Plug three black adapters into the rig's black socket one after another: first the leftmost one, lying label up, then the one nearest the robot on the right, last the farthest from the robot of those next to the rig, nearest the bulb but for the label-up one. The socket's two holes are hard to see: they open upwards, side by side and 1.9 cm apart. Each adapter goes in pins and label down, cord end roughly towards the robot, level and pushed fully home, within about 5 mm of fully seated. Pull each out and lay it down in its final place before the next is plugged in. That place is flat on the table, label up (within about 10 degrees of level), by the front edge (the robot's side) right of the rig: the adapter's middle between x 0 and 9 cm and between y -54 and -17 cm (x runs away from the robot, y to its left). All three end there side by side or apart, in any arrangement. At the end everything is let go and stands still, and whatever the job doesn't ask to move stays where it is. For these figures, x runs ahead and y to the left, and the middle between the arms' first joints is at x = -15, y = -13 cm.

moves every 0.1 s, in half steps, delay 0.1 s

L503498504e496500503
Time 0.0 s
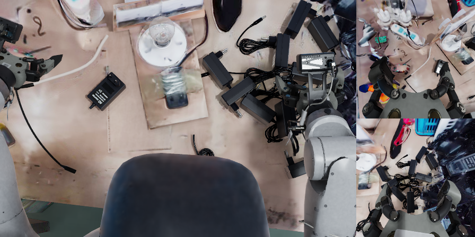C580 R567781326496561579600498507121e567773203 L423775340530559575593499463121e423769223

L510492511499500504500e485498508
L521484519498502511500e471494519
L532476523496504515500e458490527
L539472526497502519500e446484533
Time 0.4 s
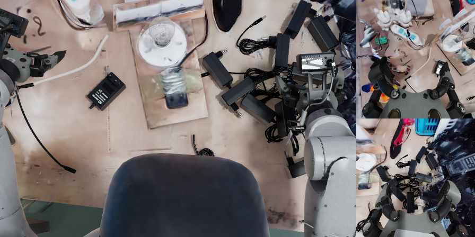C580 R567781326496561579600498507121e567773203 L426773343527563573593504463121e418767226

L540474524498502525500e437478538
L541482516496502529500e432470541
L536488509496498529500e428462542
L528498500497496531500e426456542
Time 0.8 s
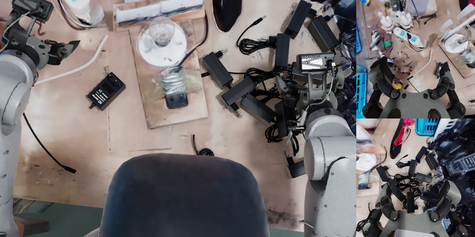C580 R567781326496561579600498507121e567773203 L433769346513569572592519465121e405762234

L515508490497494533500e425448538
L499516482497492533500e429444536
L484522476497490531500e434440531
L474526474498490529500e441440523
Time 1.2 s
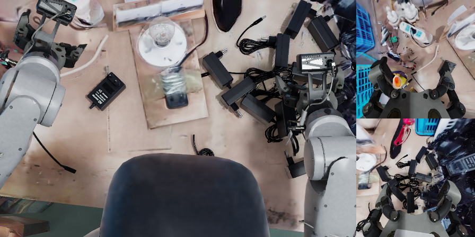C580 R567781326496561579600498507121e567773203 L432772343491571570588538472121e391751240

L463526471498490527500e448442516
L459526470499490522500e457448511
L459520474501490518500e467456507
L468516479500492514500e477468506
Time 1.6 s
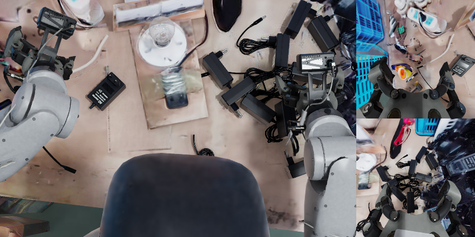C580 R567781326496561579600498507121e567773203 L424778337474568568583552480121e382741243

L482506489499496508500e486480504
L493502495e494492501
hold
hold
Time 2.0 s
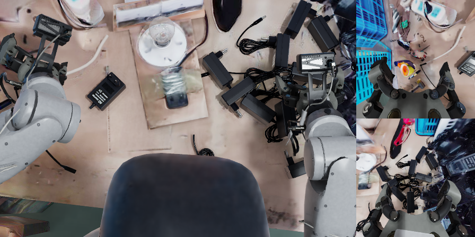C580 R567781326496561579600498507121e567773203 L421779336470568567581555481121e379738244

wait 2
L506500499e500500502
L518504501498506498500e502496510
L539510506493514495500e501490520
L552512508491518495500e503484532
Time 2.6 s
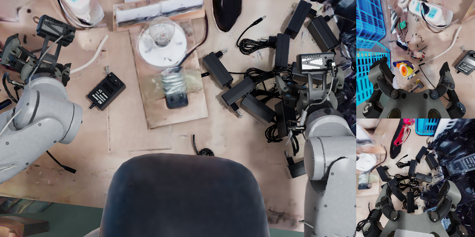C580 R567781326496561579600498507121e567773203 L426780336475570567582552475121e380736246

L560514509489520496500e504478540
L568518506487524494500e505472546
L569520501485526494500e504464548
L562520498483526495500e504458550
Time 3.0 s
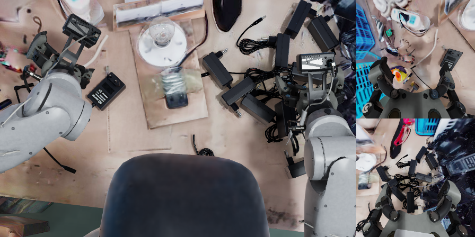C580 R567781326496561579600498507121e567773203 L440785336490578562579544457121e380731254

L554518496481524495500e504450550
L539516492481520497500e504444548
L525514492482516499500e503438544
L509512493480510499500e504434540
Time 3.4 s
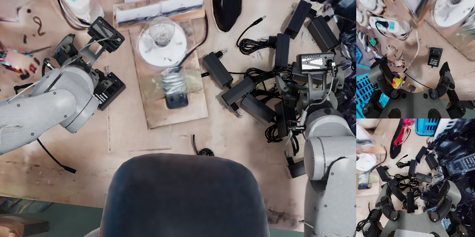C580 R567781326496561579600498507121e567773203 L451790332503587549572532439121e381720263

L495506497482506499500e503430532
L484502501483500497500e500430524
L472496504483494497500e499432516
L465490508488492498500e500436510
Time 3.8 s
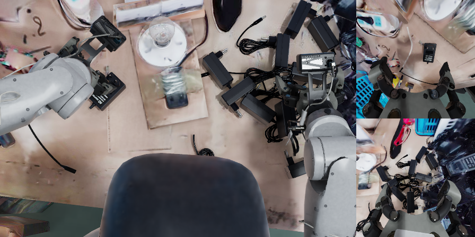C580 R567781326496561579600498507121e567773203 L449791330507593535573519435121e381707268

L461486512491488497500e497440505
L461486510491486495500e498446500
L464484514493488495500e497454496
L468484515495488497500e497464496
